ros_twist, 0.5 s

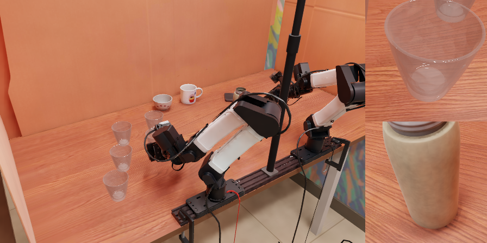R 274 -236 147, 75 45 -48, 46 -88 -10, 91. L 261 306 101, 91 -17 -38, -16 -99 6, 91. Camera -588 741 782, 73 -45 -52, -53 -85 0

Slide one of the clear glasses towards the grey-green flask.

right_twist: {linear: {x: 0.030, y: -0.004, z: -0.039}, angular: {x: -0.04, y: 0.07, z: 0.18}}
right_gripper: {position: 0.091}
left_twist: {linear: {x: 0.018, y: 0.010, z: -0.037}, angular: {x: -0.01, y: 0.04, z: -0.10}}
left_gripper: {position: 0.091}
